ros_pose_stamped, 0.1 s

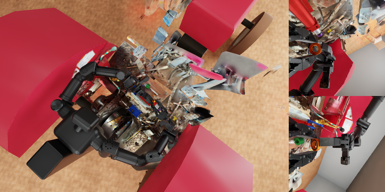R 487 -255 316, 27 96 -5, 87 -22 44, 39. L 477 -241 325, 0 -91 -42, -49 -37 79, 38. Camera 324 -289 1586, 12 10 -99, 66 -76 0
right_pose: {position: {x: 0.4874, y: -0.2549, z: 0.3164}, orientation: {x: -0.465, y: -0.556, z: -0.628, w: 0.283}}
right_gripper: {position: 0.0385}
left_pose: {position: {x: 0.4769, y: -0.2409, z: 0.3252}, orientation: {x: 0.816, y: -0.216, z: 0.137, w: 0.519}}
left_gripper: {position: 0.0384}

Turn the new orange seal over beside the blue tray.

right_pose: {position: {x: 0.4870, y: -0.2549, z: 0.3164}, orientation: {x: -0.464, y: -0.556, z: -0.629, w: 0.283}}
right_gripper: {position: 0.0272}
left_pose: {position: {x: 0.4765, y: -0.2409, z: 0.3252}, orientation: {x: 0.816, y: -0.217, z: 0.136, w: 0.518}}
left_gripper: {position: 0.0303}
